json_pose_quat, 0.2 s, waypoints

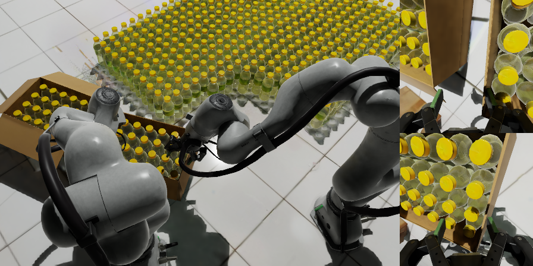R 247 200 195, 3 41 -91, -32 -86 -40, 80. L 376 515 204, 18 38 -91, -41 -81 -42, 80. Camera -321 247 1191, 55 -12 -82, -19 -98 2
{"right": {"position": [0.247, 0.200, 0.195], "rotation": [0.211, -0.964, 0.162, 0.021], "gripper": 0.080}, "left": {"position": [0.376, 0.515, 0.204], "rotation": [0.213, -0.949, 0.226, -0.046], "gripper": 0.080}}

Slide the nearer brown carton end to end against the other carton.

{"right": {"position": [0.246, 0.194, 0.179], "rotation": [0.228, -0.960, 0.162, 0.028]}, "left": {"position": [0.377, 0.511, 0.195], "rotation": [0.217, -0.947, 0.232, -0.047]}}
